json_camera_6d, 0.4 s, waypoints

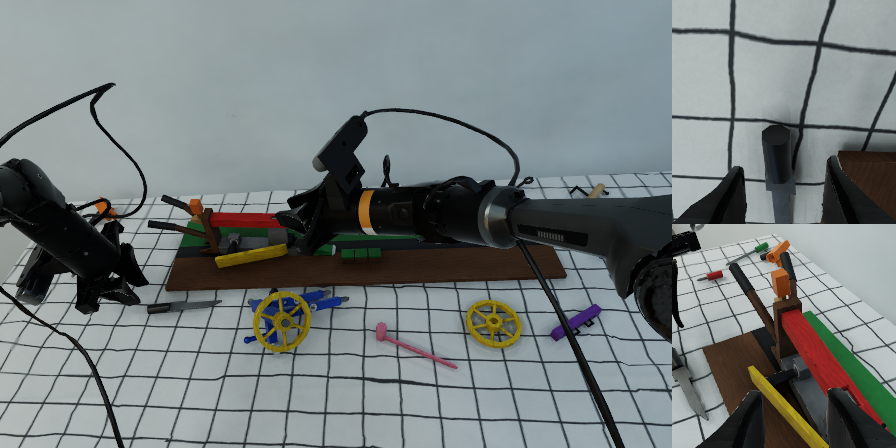R -65 -18 589, -82 -1 57, 44 -64 63, 26. L -302 99 635, 29 63 72, -10 -73 67, 31. Camera 550, -5 -72 -70
{"right": {"position": [-0.065, -0.018, 0.589], "rotation": [-0.359, -0.766, -0.533, 0.442, -0.643, 0.626], "gripper": 0.026}, "left": {"position": [-0.302, 0.099, 0.635], "rotation": [-0.953, 0.267, 0.145, -0.103, -0.732, 0.674], "gripper": 0.031}}

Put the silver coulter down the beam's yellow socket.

{"right": {"position": [-0.066, -0.017, 0.589], "rotation": [-0.358, -0.768, -0.532, 0.442, -0.641, 0.627], "gripper": 0.027}, "left": {"position": [-0.299, 0.105, 0.636], "rotation": [-0.947, 0.288, 0.144, -0.111, -0.711, 0.694], "gripper": 0.032}}
